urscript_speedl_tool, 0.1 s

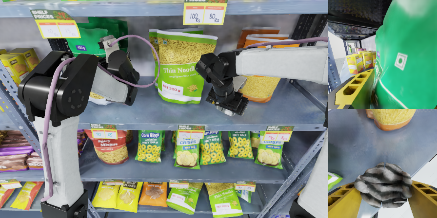R 231 379 500, 39 81 43, 75 -1 -66, 76. L -251 230 616, -79 -21 58, 60 -1 80, 40. Camera 427, -1 62 79, 100 1 0

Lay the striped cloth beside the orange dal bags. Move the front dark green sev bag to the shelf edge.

speedl(in_tool([0.000, 0.000, 0.000, 0.00, 0.00, 0.00]), a=5) # right
rq_move(70) # right
speedl(in_tool([0.024, 0.003, 0.002, -0.01, -0.02, 0.03]), a=5) # left
rq_move(159) # left
